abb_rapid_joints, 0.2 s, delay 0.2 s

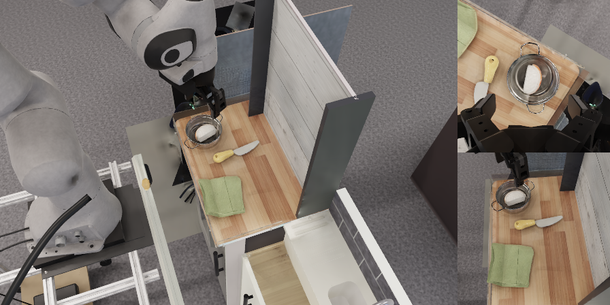R joints 6 -13 21 -163 9 151 125, 327 152 131, 0 0 -100, -48 88 0, 85. Camera 167 -537 947, 18 54 -82, 95 -32 -1
MoveAbsJ [6.1,-12.7,21.0,-163.0,9.4,150.9,125.0], vmax, fine, tool0;
g_MoveTo 85.0;

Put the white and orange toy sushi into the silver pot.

Stop;
